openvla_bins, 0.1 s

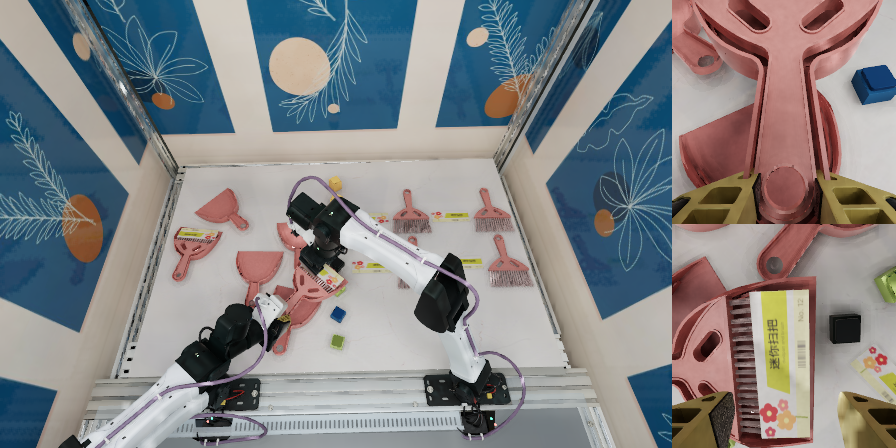R -37 89 918, -14 41 90, 69 -62 39, 52. L -137 232 928, 57 -20 79, 73 56 -39, 23. Camera 974, -1 -55 -84

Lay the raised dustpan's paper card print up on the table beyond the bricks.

128 128 128 128 128 128 147 128 128 128 128 128 128 0
